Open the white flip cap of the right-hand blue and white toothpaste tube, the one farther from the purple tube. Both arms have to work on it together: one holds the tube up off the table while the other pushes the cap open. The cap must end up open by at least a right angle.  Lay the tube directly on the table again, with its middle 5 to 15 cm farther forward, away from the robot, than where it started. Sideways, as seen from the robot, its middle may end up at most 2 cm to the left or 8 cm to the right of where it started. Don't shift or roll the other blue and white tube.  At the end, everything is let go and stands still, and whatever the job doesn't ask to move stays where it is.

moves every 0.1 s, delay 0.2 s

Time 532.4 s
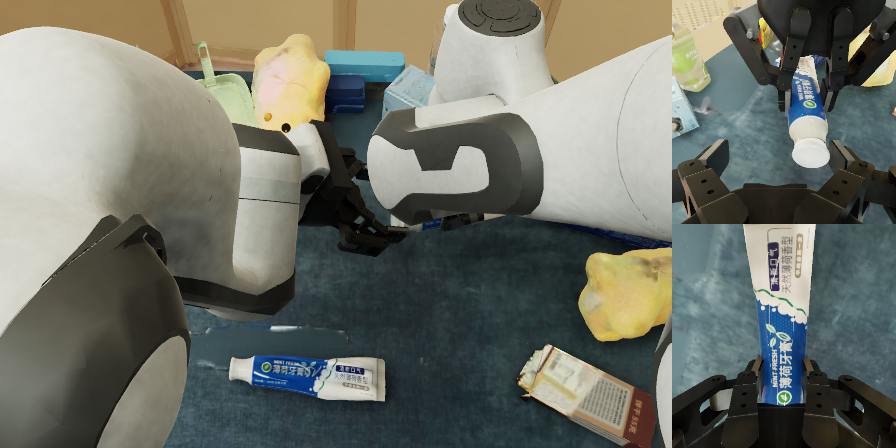C561 R535684357501600501529501404030e556552264 L520684359580555524529500404085e460559272

R502501496 L479503525499498503500
R502501495 L481504526499498503500
R501500494 L479501522499498503500
R500499497 L479498512
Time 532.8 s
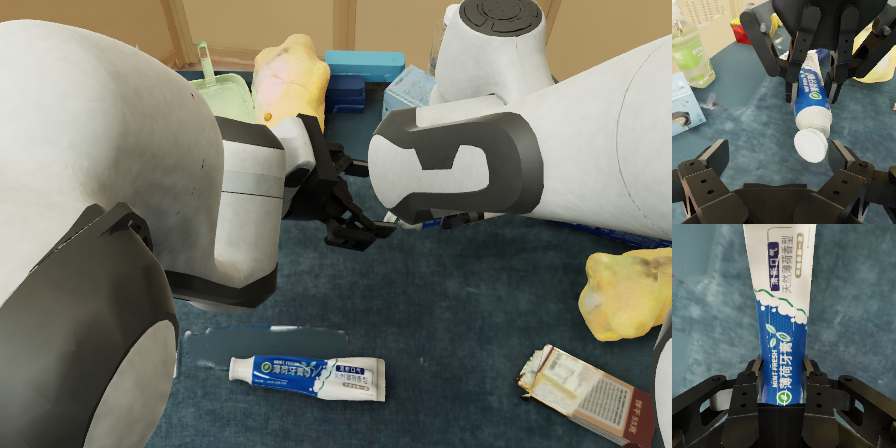C561 R536684357501600501528501404030e556552265 L516684361580555524529500404085e459560272

R500498500 L472489497498501502500
R500497502 L465478486498501502500
R501497503 L460465475
R501497503 L457454464
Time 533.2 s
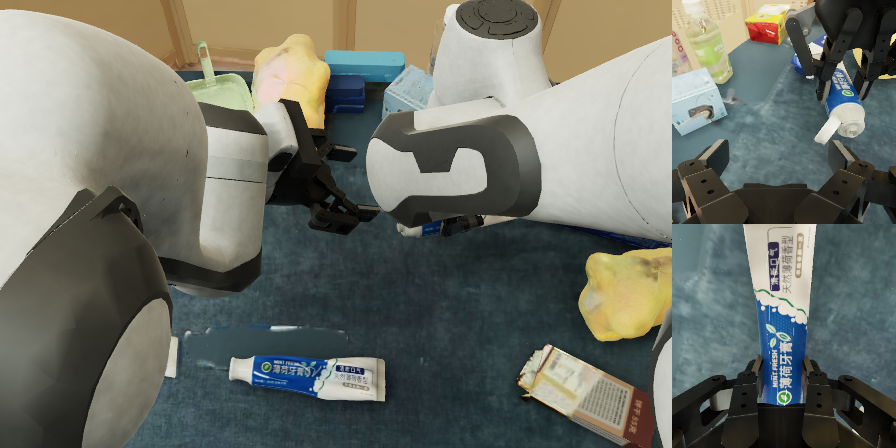C561 R535685356501600499529499404030e556552265 L510683366578556526531502405085e457559273

R501497503 L469461467
R501498502 L481472472497501500500
R501499502 L492485478497501500500
L497495483497502500500
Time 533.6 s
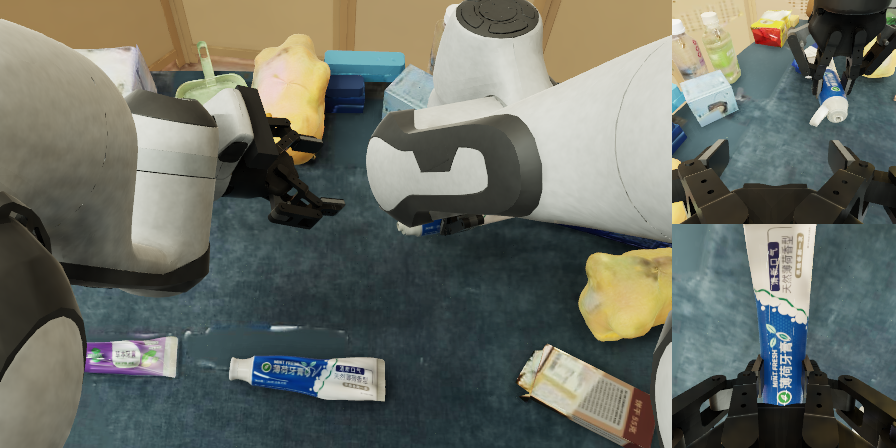C561 R535684356501600500529499404030e556552264 L500674363578556527531503405085e452554266

L498499486497502501500
L498500489497502501500
L498498492
L498497495
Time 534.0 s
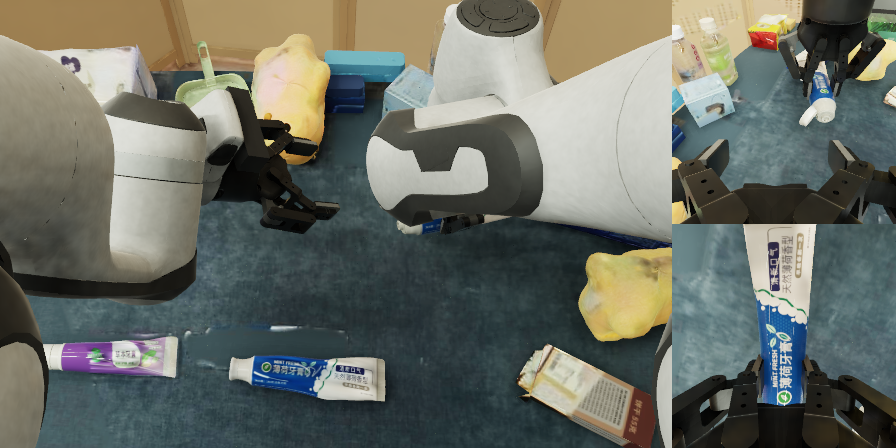C561 R535684356501600500529499404030e556551264 L499672359578556526530502405085e450551263

L499497497
L500498499
hold
hold
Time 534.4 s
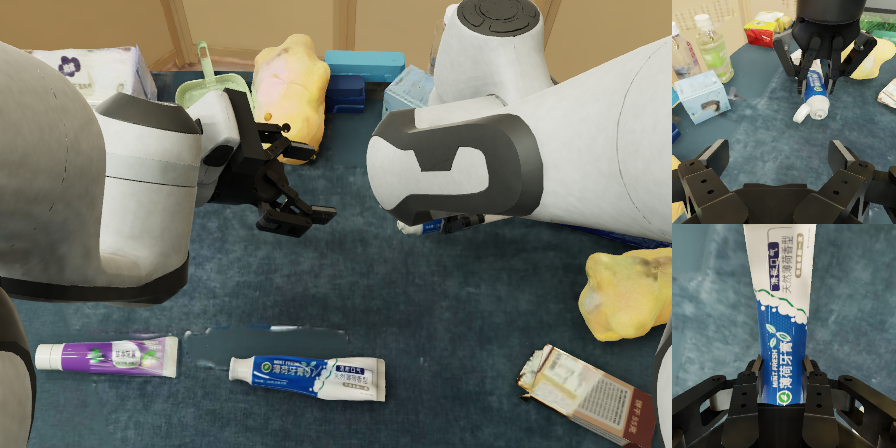C561 R535684356501600500529499404030e556551264 L498671358578557524529500404085e449551262

hold
hold
L499502501
L499502501
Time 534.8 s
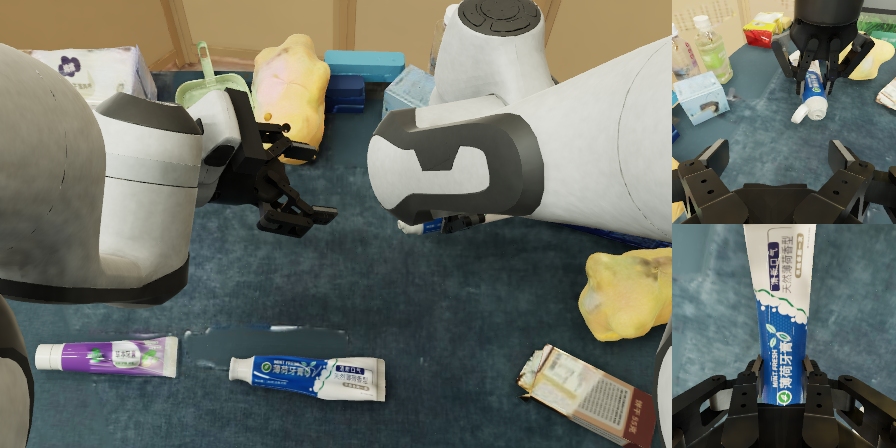C561 R536684356501600500529500404030e556552264 L498671358578557524529500404085e449550262

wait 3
R500501514500495500490
R499502527500490500490
R499505539500487500490
R499509546500485500490
R499520543500484500490
R498529539500483500490
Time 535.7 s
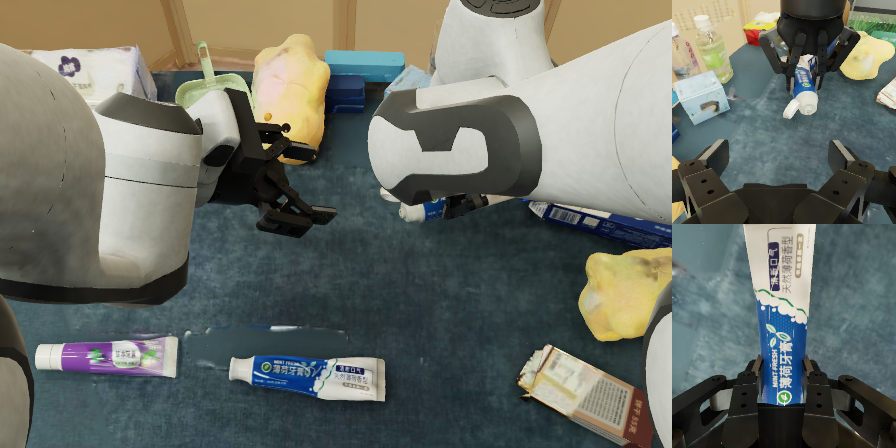C561 R536683362501600500538500407030e557554268 L498671358578557524529500404085e449550262

R497535527499488500490
R495537517499493500490
R494527510500497500490
R494524507
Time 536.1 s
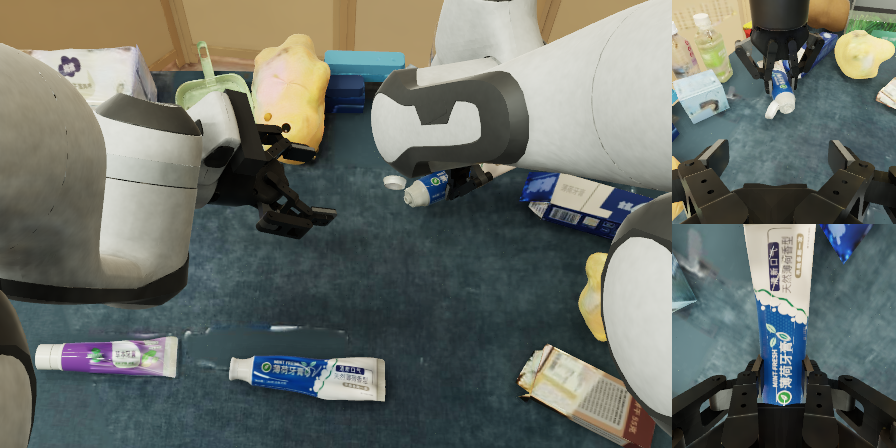C561 R537690371501600500551499414030e557560276 L498672357578557524529500404085e450550262

R494520507
R494517507503499501490
R494516506503499501490
R495515506
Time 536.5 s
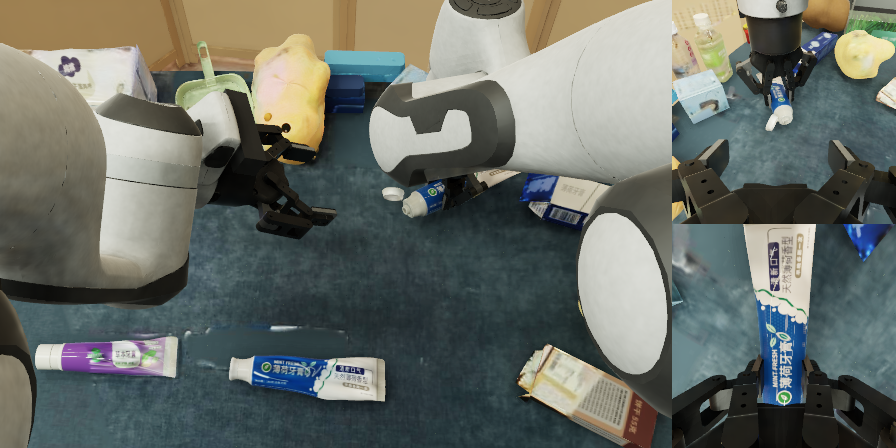C561 R537697372502600498552497415030e556564281 L498672357578557524529500404085e450550262

R495513506
R495512506
R495512506
R495512506
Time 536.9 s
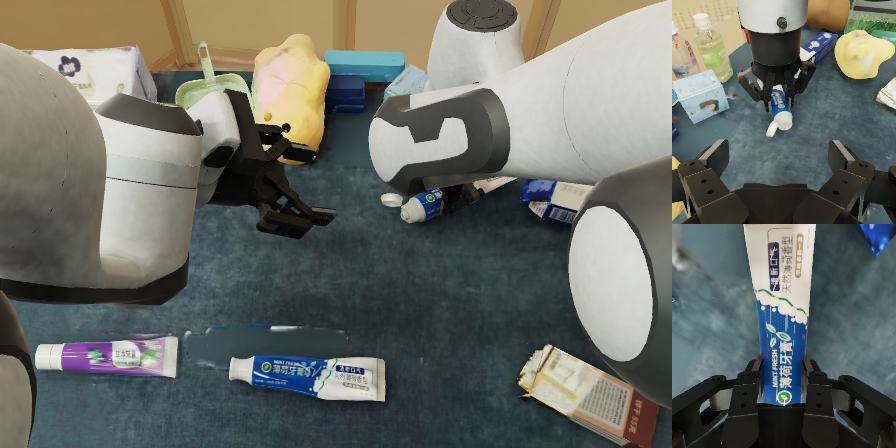C561 R537701372501600498552497415030e556566283 L498672357578557524529500404085e450550262

R496511506
R496508506
R496505506
R496503506
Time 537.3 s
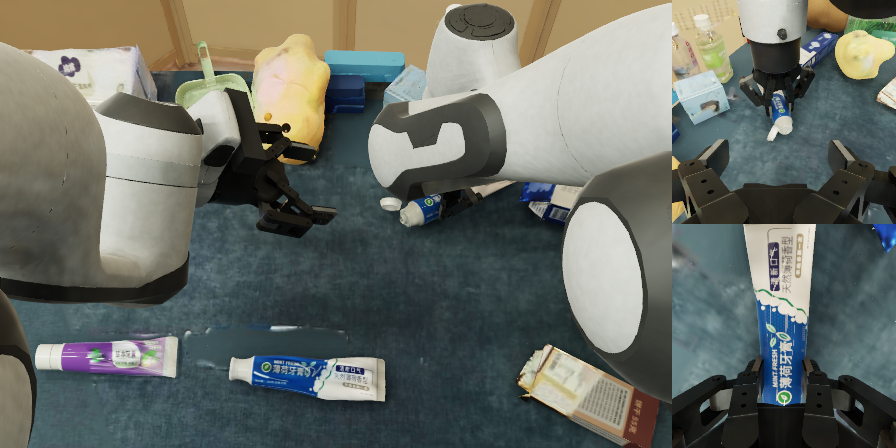C561 R537703372501600498553498415030e556568284 L498671358578557524529500404085e450551262

R496502506
R496502504
R497502502
R497501501
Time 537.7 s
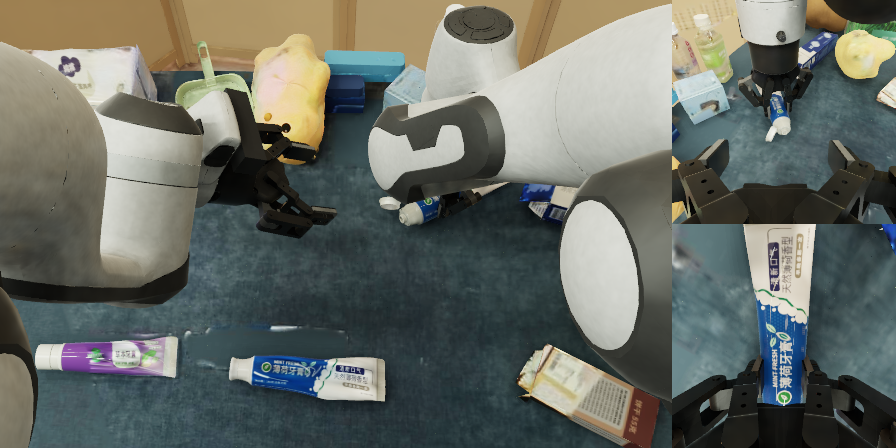C561 R537704373501600500553499415030e556568284 L498672358578557524529500404085e450551262

R497501500
R498501499
hold
hold
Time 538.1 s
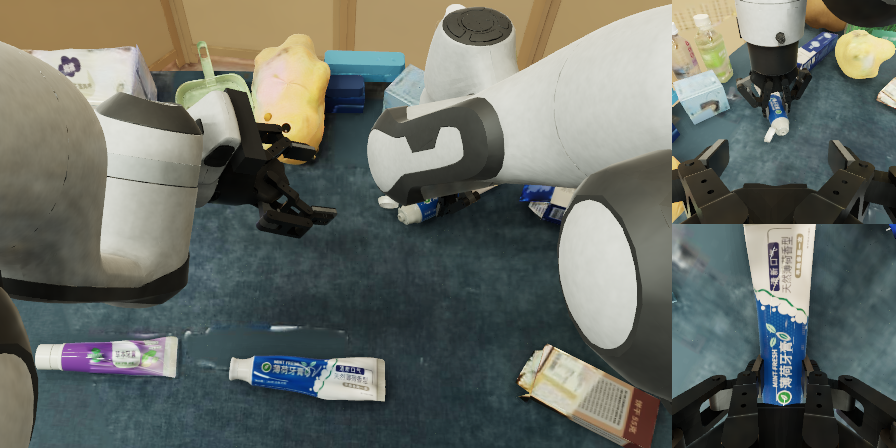C561 R536704374501600501554500416030e556568285 L498672358578557524529500404085e450551262

hold
hold
R500501499500501500522
R500500499500501500522
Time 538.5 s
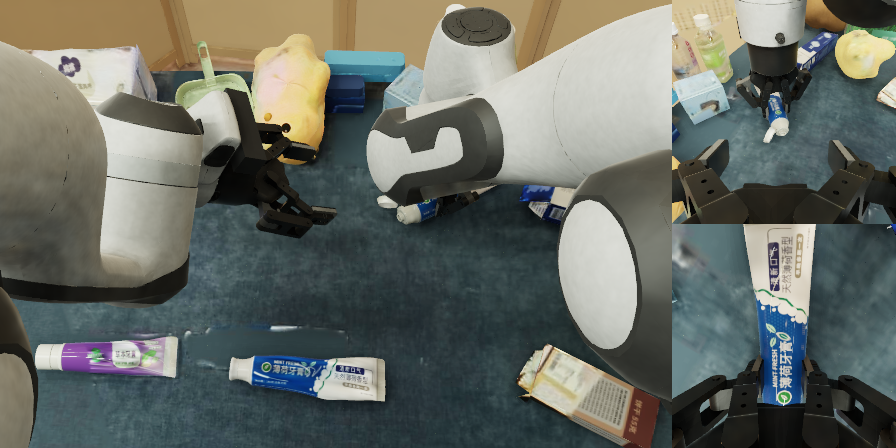C561 R536704374501600501553500415030e556568285 L498672358578557524529500404085e450551262

R500499499500500500522
R501498499500500500514
R502486499500500500505
R502476499
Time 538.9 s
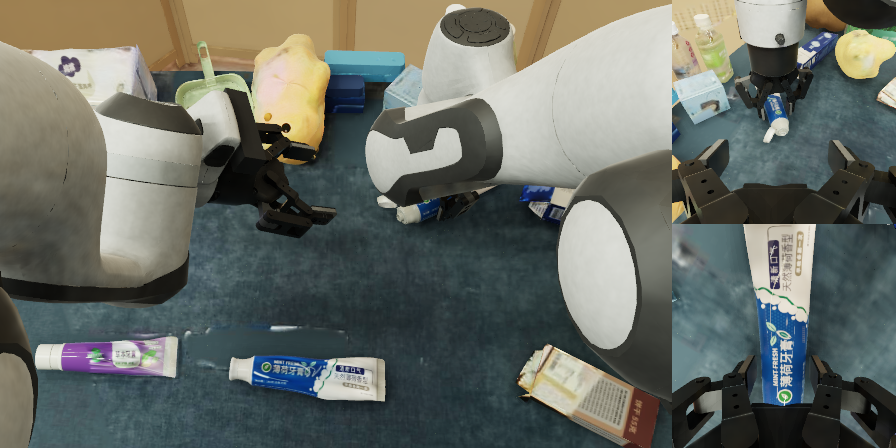C561 R535704374501600501552500415050e556568285 L498672358578557524529500404085e450551262

R504456498
R506440496
R512430490
R518426484
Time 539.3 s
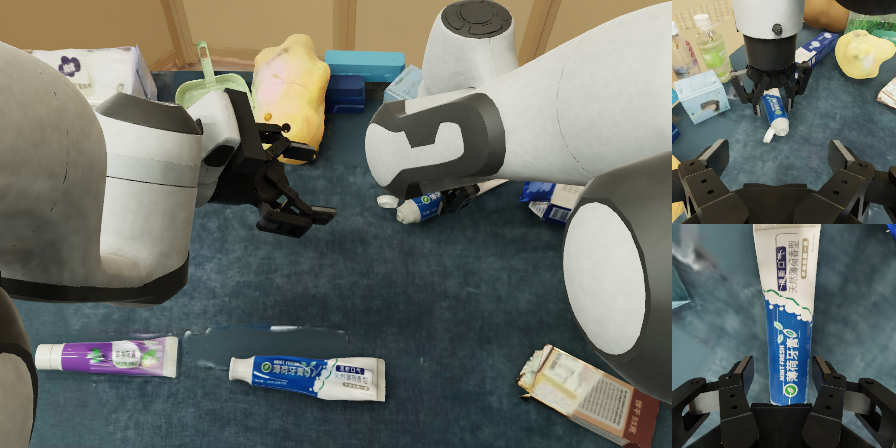C561 R535700375501600502552502415052e556566283 L498672358578557524529500404085e450551262

R515446482
R511467480497499501500
R506486480496498501500
R502497482496498501500
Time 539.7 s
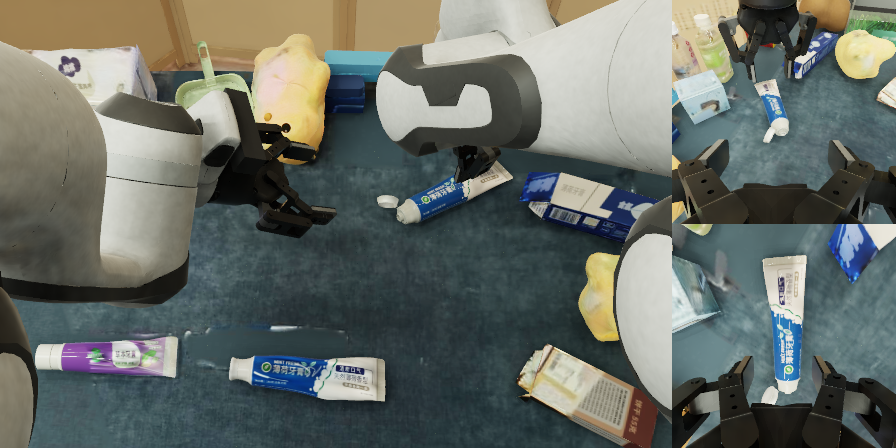C561 R539682376502600504551502414052e558559275 L498672358578557524529500404085e450551262

R501499484496498502500
R501498486497498502500
R501496489498498502500
R501494492
